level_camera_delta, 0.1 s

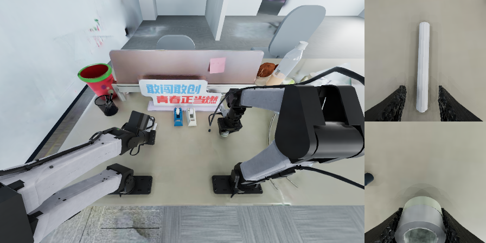R 229 532 308, 0 100 -3, 100 0 10, 44. L -168 534 287, 6 86 51, 99 1 -13, 41. Camera 567, 0 81 58, 100 0 0

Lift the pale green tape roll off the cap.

R508501496502495500496 L500500500500500500499
